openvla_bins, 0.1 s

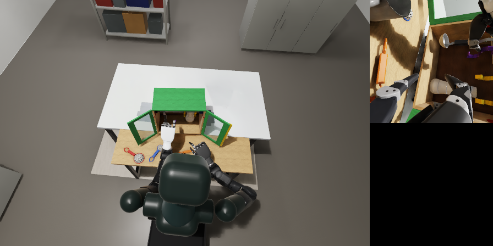R 35 147 1220, -61 -45 65, -14 -75 -64, 43, tips 21 62 204, 17 125 203, 3 69 135, -20 76 137, -43 84 138. L -66 -2 1183, 29 -74 61, 5 -63 -78, 31, tips 6 87 185, 10 139 181, 20 97 133, 42 104 129, 65 111 125. Camera 1277, 2 -49 -87

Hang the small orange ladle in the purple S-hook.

130 134 133 120 140 130 85 128 129 128 128 127 128 128 128 128 128 128 128 128 128 128 128 120 128 129 127 125 0 128 128 128 128 128 128 128 128 128 128 128 128 128 128 128
